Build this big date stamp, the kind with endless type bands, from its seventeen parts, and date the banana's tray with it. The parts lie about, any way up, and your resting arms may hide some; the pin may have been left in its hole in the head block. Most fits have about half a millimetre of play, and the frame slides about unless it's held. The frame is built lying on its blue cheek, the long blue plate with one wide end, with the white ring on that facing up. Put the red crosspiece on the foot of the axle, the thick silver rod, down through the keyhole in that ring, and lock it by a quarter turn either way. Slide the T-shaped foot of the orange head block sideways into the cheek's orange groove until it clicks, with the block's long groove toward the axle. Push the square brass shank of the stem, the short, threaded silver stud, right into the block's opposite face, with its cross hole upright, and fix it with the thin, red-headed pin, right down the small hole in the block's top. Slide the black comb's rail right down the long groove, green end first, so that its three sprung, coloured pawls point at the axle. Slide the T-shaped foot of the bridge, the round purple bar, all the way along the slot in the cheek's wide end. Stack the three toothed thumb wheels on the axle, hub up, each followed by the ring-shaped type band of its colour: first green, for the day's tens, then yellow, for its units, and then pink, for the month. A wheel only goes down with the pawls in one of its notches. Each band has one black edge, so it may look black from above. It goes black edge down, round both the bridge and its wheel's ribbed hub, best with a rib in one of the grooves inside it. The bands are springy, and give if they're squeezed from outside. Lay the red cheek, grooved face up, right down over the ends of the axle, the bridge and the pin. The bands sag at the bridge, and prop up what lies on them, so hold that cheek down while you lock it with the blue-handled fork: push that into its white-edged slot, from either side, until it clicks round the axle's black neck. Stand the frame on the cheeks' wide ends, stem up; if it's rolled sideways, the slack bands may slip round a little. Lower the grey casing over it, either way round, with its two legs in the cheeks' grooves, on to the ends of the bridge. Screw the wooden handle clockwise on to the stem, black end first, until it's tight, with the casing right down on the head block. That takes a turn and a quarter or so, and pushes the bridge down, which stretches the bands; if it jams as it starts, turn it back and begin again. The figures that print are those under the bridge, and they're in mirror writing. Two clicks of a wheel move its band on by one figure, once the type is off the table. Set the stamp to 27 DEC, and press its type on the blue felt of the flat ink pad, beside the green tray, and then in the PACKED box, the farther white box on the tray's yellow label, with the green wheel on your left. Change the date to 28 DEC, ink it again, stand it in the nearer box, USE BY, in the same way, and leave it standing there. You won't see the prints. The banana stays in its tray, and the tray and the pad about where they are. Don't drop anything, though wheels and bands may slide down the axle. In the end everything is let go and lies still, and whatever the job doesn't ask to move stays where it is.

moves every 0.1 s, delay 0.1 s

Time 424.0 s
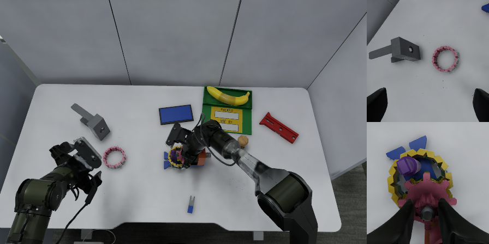C562 R506718334477597509538500592029 L435674313506581558566540436089

L508544534486501494505
R501496500 L507566542481500491505
R502492500 L506580546479498489500
R504484499 L503581540481496489500
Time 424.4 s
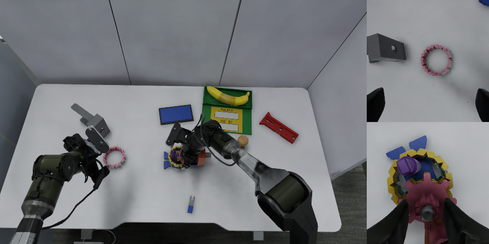C562 R506718334477597509538500592034 L436695324511592538568521430095

R506476498 L501575532484495490500
R513464499501502501500 L499561522488495493500
R520455501502503501500 L498551516490496494500
R536450504505507502500 L499534510494497496500
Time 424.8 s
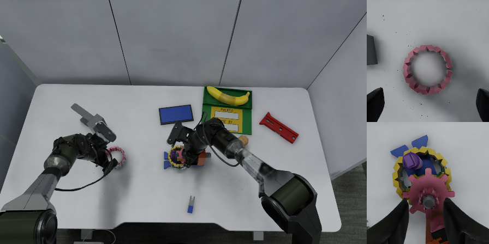C562 R508712333477597509538500592034 L436716331516596523573504432095

R549449506507509502500 L499522507496498497500
R564449504509513502500 L501511505
R572451501510514501500 L501504504
R572456495510514501500 L502501503
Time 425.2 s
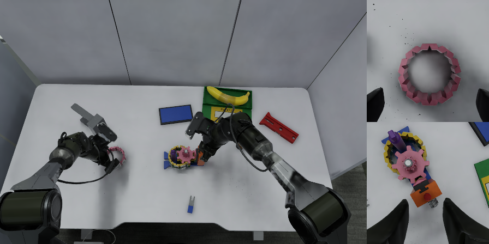C562 R523696334475595519548495587034 L436724332518597519574499433095

R568460492511514501500 L502500503
R570463485512515500500 L502501503
R573464480513516500500 L502500503
R575467472514518499500 L501500502
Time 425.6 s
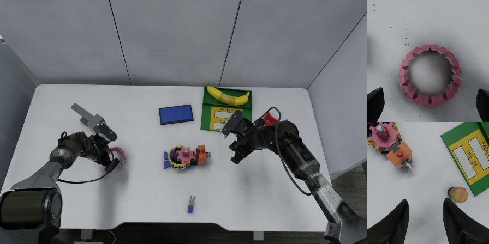C562 R546683330479592533562487577034 L436724332518596519574499433095

R575471466515519499500
R568478462515518498500
R562483461514517497500
R548489467512514497500
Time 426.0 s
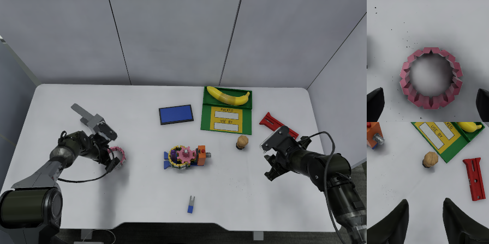C562 R569674317488586550576476560034 L436724333519596519574499433095

R537493473510511497500
R525496481507508498500
R517497487505506498500
R510497493504503498500
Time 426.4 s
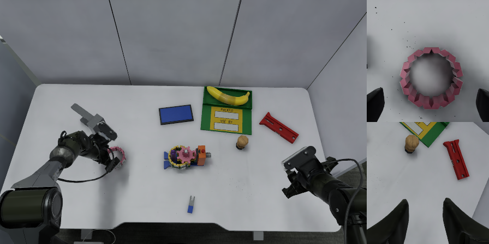C562 R580673308496581558582470548034 L436724333519596519574499433095

R506497498503501498500
R505497500
R504497501
R503497500
